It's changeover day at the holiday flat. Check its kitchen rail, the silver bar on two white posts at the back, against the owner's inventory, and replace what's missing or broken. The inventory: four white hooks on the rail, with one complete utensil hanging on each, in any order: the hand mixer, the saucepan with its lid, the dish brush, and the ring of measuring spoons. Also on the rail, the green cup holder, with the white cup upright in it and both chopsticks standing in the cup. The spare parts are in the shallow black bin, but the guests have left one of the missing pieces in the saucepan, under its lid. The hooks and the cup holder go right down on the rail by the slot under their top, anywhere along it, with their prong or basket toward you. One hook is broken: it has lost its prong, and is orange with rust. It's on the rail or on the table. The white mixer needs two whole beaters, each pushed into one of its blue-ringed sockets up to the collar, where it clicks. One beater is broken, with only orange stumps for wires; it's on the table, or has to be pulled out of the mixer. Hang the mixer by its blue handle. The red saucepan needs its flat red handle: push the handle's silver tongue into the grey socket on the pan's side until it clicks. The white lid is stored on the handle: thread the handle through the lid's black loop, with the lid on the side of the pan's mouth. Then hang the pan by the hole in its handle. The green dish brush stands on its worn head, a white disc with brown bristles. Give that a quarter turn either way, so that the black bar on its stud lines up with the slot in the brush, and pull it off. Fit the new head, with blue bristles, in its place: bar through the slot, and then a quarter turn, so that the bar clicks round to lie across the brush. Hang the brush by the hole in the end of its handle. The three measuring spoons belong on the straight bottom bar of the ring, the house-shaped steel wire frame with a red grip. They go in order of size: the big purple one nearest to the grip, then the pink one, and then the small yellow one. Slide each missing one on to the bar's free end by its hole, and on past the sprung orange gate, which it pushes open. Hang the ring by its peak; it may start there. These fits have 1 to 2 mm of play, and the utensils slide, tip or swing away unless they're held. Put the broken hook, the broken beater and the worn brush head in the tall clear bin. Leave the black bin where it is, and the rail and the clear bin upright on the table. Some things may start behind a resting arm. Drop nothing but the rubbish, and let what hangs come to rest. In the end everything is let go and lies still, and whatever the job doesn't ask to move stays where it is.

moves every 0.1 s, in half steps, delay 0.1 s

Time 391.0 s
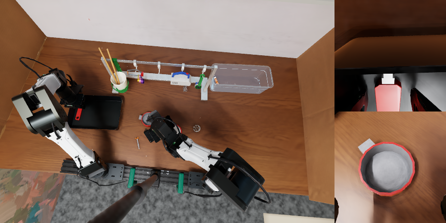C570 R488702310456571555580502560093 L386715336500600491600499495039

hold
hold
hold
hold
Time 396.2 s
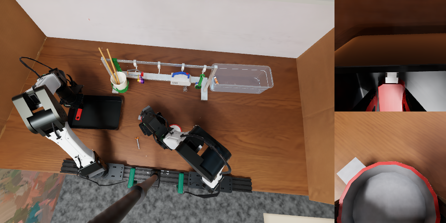C570 R480714319460573556582502557076 L386715334500599489600499494022

R567412470500504500490 L527370512512498501490
R603410462500506500490 L571378503518482502490
R619414463500506502490 L617408487516468503490
R621414461500504504490 L657436457510454497490
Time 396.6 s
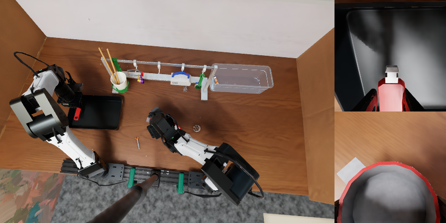C570 R497702312467576556586500551076 L394702332499599489600501499022

R615414457502502504490 L668452446506442495490
R607402460504500504490 L666452448508434495490
R603392466509498505490 L666448452510430495490
R598398469509496505490 L668452452507430493490
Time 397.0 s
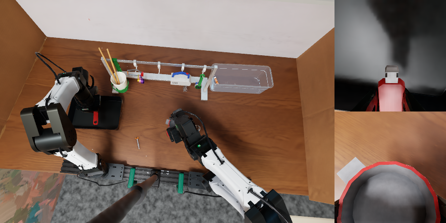C570 R522691304474579556591500542076 L421699323498599489598504521022

R590398474509492505490 L668456452505430491490
R559412483509486505490 L674464472507432489490
R531428489511482505490 L678468490507434489490
R502448496511478505490 L679476498505442489490
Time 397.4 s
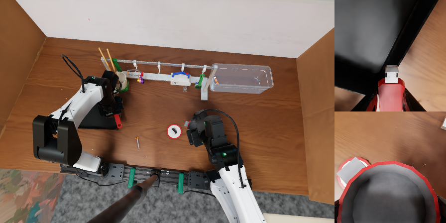C570 R538681299477580555593501537076 L448696318499600491590504543022

R488458499511482505490 L680480511505448489490
R482460502513484505490 L677492522501456490490
R486462501511488505490 L673498528501464490490
R486464503511490505490 L670504534499472490490
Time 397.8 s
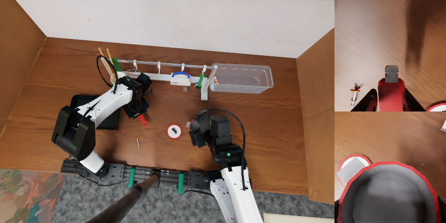C570 R538681299474580554591501541076 L476698321500600494582503557022

R488464503511492505490 L668506537499478490490
R490470503509494505490 L660506535499484490490
R494482501504496504490 L654506532499488490490
R498494500 L615520524499490490490
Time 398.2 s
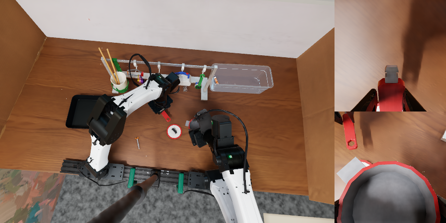C570 R536676299471577557590501545076 L502704329501600496578501562022

L582534515499492490490
L534542495493492495490
L513542485492494497490
L509518493495496494490
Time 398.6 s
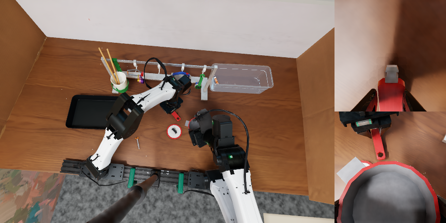C570 R536676299470577557589502545076 L510714332503600496576500565022

L506506503497496494490
L508496503497498494490
L506494497495498494490
L506494495496498496490
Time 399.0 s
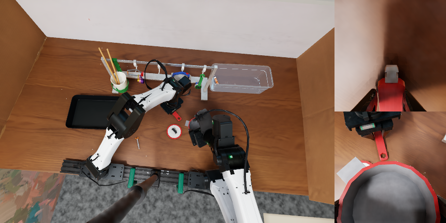C570 R536676299470577557589502545076 L510716332504600497576499565022

L506494495
L505494493
L505494493
L506494495
L504494496
L504494500
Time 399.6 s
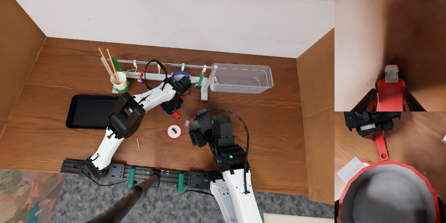C570 R536676299470577557589502545076 L511716332505600496575499566022

L504492502
L504492502
L502492504
L502494504
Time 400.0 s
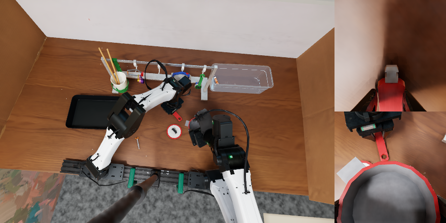C570 R536676299470577557589502545076 L511716332505600496575499566022

L502494502
L500496502
L500496502
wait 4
R497514468496498498490 L500498500502500500520
R494530434492498497490 L500498500502500500520
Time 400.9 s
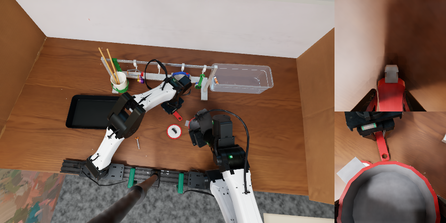C570 R536677298470577556589502545076 L511715332505600496575499566025

R495528424496500496490 L500498500500500500516
R497532426494502497490
R504528455494506497490 L507462509505500493500
R506528481494506497490 L514424517509500489500
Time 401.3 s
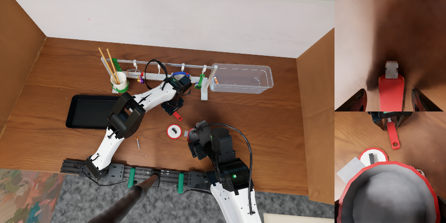C570 R534676287468576556588501548076 L511715332505600496575499566040

R507530493492506497490 L511398513511502489500
R505530493492504497490 L507378507511504489500
R503526494492504499490 L493386465507530493500
R504522496494504499490 L485406425504556498500
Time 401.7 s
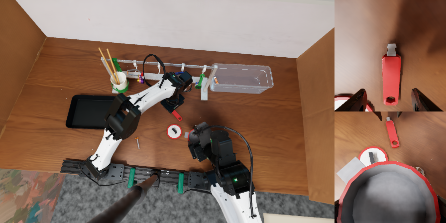C570 R535676287470577557589501546076 L511702331506600497576497565040

R502510498 L502436430504594502500
R502504500498502500490 L527464445506622503500
R500500502 L540484472506642501500
R500496502502502502490 L539494488506648501500
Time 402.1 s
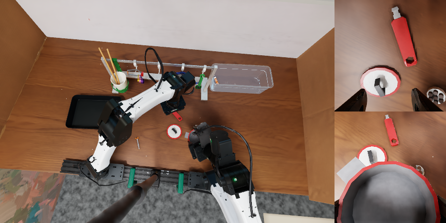C570 R535676287470577557589501546076 L513691322505600495598496521040

R500496502 L531510493505652508500
R500496502 L532514495505656510500
L536512499507658505500
L536512501507658505500
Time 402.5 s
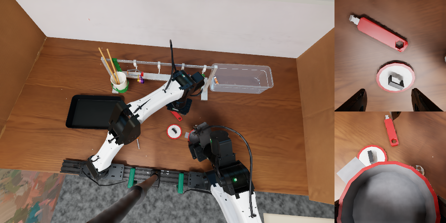C570 R535676287470577557589501546076 L519691321499600494587498450040

L534508501507658505500
L536508503507660505500
L533510505507660505500
L527514508507660505500
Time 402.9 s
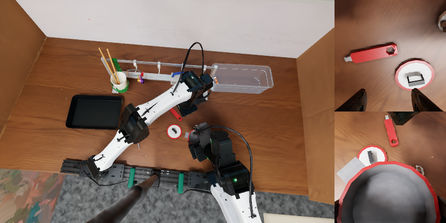C570 R535676287470576557589501545076 L524690321496600499530500404041

L509522513507660507500
L496528518505660510500
L458542528503640514500
L429540535503618512500
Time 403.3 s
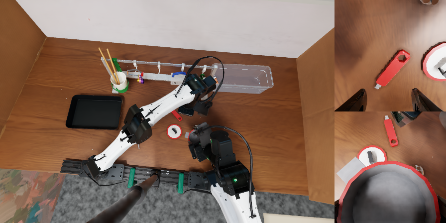C570 R535676287470576557589501545076 L525697322495600503457501410041

L421520535503586508500
L425502535505562506500
L458490520504540502500
L480488504502526502500
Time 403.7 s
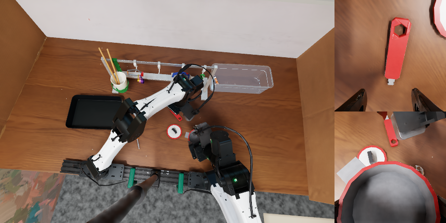C570 R535676287470576557589501545076 L513703329493600506429499430041

L494486497502516500500
L496486496502510500500
L496486496502508500500
L496486496502506500500
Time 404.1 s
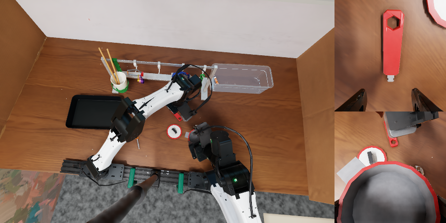C570 R535676287470576557589501545076 L513703329493600506426498433041

L496486496
L498490498
L500496498
hold
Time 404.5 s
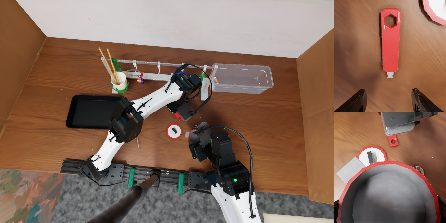C570 R535676287470576557589501545076 L512701328494600506425499434041

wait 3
L494532501498500502500
L488564503496500504500
L486582501494502505500
L484586503495502507500
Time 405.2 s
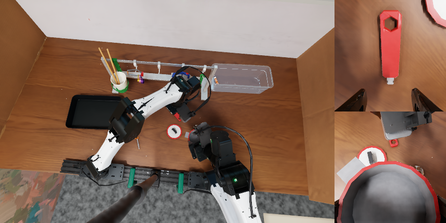C570 R535676287470576557589501545076 L512706328494600507424500435041

L482580504495500507500
L482574502493498509500
L484558501495498507500
L490544505496498504500
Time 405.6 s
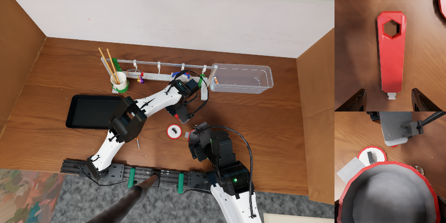C570 R535676287470576557589501545076 L512712329495600508424501435041

L490536503
L490532503
L488532503496498504500
L488532503496498504500
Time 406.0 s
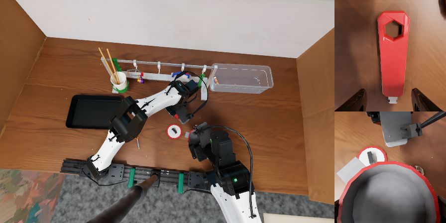C570 R535676287470576557589501545076 L512713330496600509424502435041

L488530501494498505500
L488526503494498505500
L490526501496498504500
L494522499
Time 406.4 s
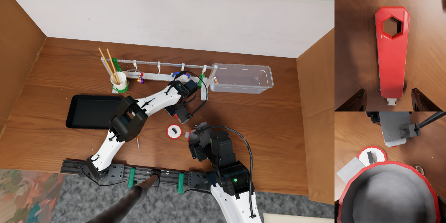C570 R535676287470576557589501545076 L511715330494600508424501434041

L498514498
L500508498
L500504498
hold
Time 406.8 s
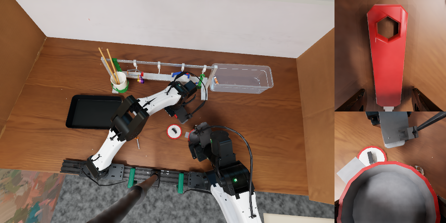C570 R535676287470576557589501545076 L511716330493600507424500434041

hold
hold
L502500500500500500460
L502500500500500500460
L502500500500500500480
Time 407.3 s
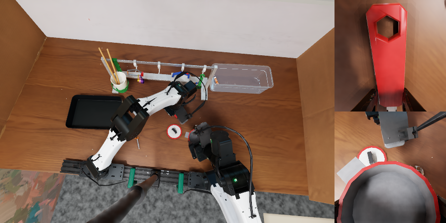C570 R535676287470576557589501545076 L510716330493600507424499434022

L502500500500500500480
L502500500500500500480
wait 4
L511456505503500494490
L519410512507500487490
L504378500498488478490
L489358487491474467490
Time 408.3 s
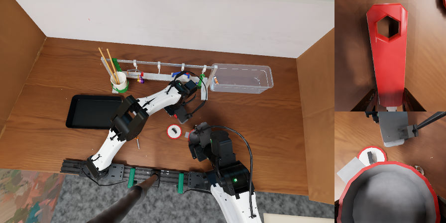C570 R535676287470576557589501545076 L510712329492600505425497434022

L474324474481454446490
L463306465472438432490
R483508512497502508490 L460302454465430425490
R466514523494504519490 L465308445459428421490
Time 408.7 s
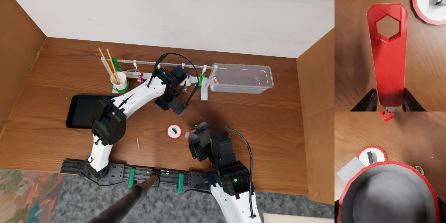C570 R535675288470575559590501544076 L503687327519598497447508416022

R438506544492512545490 L470316438454428420490
R415500554490518565490 L472320438452428420490
R392484550484518588490 L470320438450428420490
R381476543477514601490 L470318438450428418490
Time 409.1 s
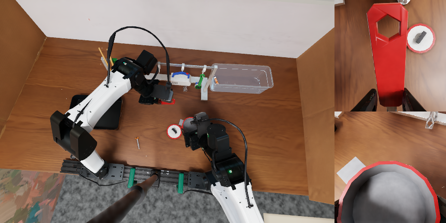C570 R521666303451552570587529539076 L495658321559581496492501400022

R380472523468506607490 L468316441450430418490
R380474507458496608490 L466316439448430418490
R386464484452484607490 L464314437446432419490
R393456472448474605490 L459316431442434419490
